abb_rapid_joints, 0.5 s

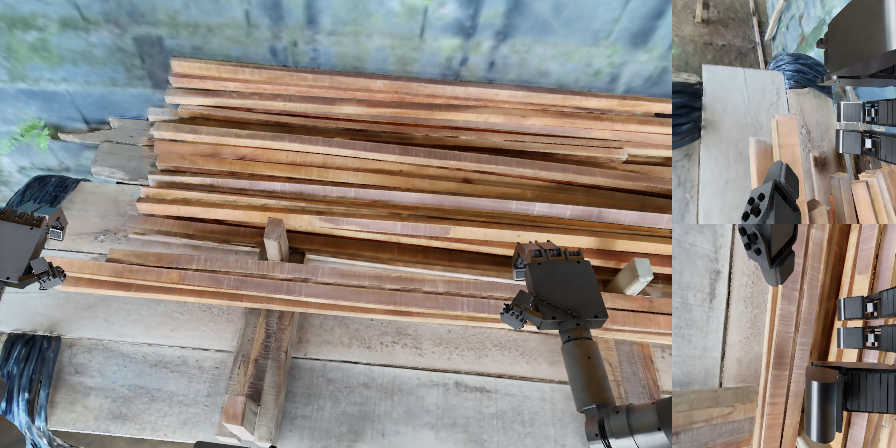R joints -106 82 -144 132 111 54 45, 426 -236 217, 8 13 -99, -91 42 -2, 59, tips -59 -58 142, -74 -125 141, -51 -145 140, -6 -90 63. L joints -63 -67 -139 88 -129 -44 -70, 423 650 187, 12 0 -99, 90 43 11, 54, tips -57 79 131, -66 140 126, -44 166 129, -11 105 32. Camera 48 53 1041, 51 6 -86, 12 -99 0
T_ROB_R: MoveAbsJ [-106.5,81.5,-144.3,132.3,110.9,54.1,44.9], vmax, fine, tool0;
T_ROB_R: g_MoveTo 58.9;
T_ROB_R: Set_thumb [-58.7,-58.0,141.7];
T_ROB_R: Set_index [-74.2,-124.9,140.8];
T_ROB_R: Set_middle [-51.0,-144.7,139.6];
T_ROB_R: Set_ring [-5.6,-89.7,63.1];
T_ROB_L: MoveAbsJ [-62.9,-66.8,-139.1,88.3,-129.1,-44.4,-70.2], vmax, fine, tool0;
T_ROB_L: g_MoveTo 54.4;
T_ROB_L: Set_thumb [-57.3,79.2,131.2];
T_ROB_L: Set_index [-66.4,139.7,126.1];
T_ROB_L: Set_middle [-44.3,165.7,129.4];
T_ROB_L: Set_ring [-11.1,104.8,32.2];

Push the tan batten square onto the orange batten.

T_ROB_R: g_MoveTo 62.1;
T_ROB_R: Set_thumb [-58.7,-58.7,141.3];
T_ROB_R: Set_index [-74.1,-124.6,140.7];
T_ROB_R: Set_middle [-50.8,-144.4,139.4];
T_ROB_R: Set_ring [-5.6,-90.0,63.9];
T_ROB_L: MoveAbsJ [-65.6,-71.8,-139.8,78.4,-138.3,-55.7,-54.5], vmax, fine, tool0;
T_ROB_L: g_MoveTo 81.7;
T_ROB_L: Set_thumb [-58.0,70.6,137.0];
T_ROB_L: Set_index [-73.0,153.7,129.5];
T_ROB_L: Set_middle [-51.4,180.4,129.9];
T_ROB_L: Set_ring [-11.1,104.8,32.3];
